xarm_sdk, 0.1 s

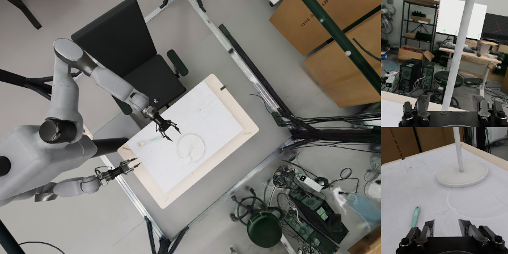R 271 217 111, 20 86 -46, 93 -31 -18, 38. L 320 538 240, 97 9 -23, 13 -97 19, 64. Camera 353 634 1073, -4 1 -100, 63 77 -1
right.set_servo_cartesian([271.3, 217.1, 111.0, -158.6, -60.2, 52.9])
right.set_gripper_position(368)
left.set_servo_cartesian([319.8, 538.4, 239.5, 141.1, -72.9, 45.3])
left.set_gripper_position(621)

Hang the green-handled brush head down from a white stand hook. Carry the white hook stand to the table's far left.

right.set_servo_cartesian([260.2, 239.4, 106.1, -161.1, -59.5, 56.9])
right.set_gripper_position(365)
left.set_servo_cartesian([323.9, 547.2, 248.0, 140.2, -75.7, 44.1])
left.set_gripper_position(640)
